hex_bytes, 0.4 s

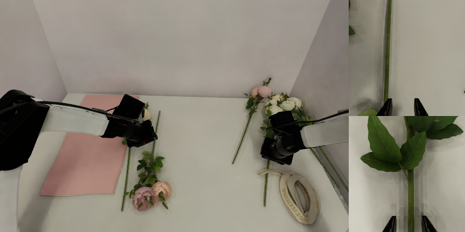R 365 672 541, 6 88 47, 93 13 -36, 30. L -72 617 571, 46 76 46, 85 -53 1, 27. Camera 691, 1 66 75, 100 -1 0

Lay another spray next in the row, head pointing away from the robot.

7FD7FF803800800800AA289C80860B7C17809AFB30
